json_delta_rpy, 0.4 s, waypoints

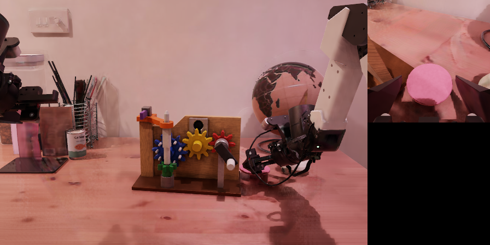R 483 -199 45, 75 43 -50, 50 -87 0, 85. L 243 274 214, 81 -4 -58, 2 100 -4, 30. Camera -338 -16 350, 97 1 -23, 2 -100 0

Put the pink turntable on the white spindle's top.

{"right": {"rotation": {"roll": -0.1, "pitch": 0.0, "yaw": -0.1}, "grip": 0.97}, "left": {"position": {"x": -2.3, "y": 6.7, "z": 0.9}, "rotation": {"roll": 2.5, "pitch": -0.6, "yaw": 1.5}}}
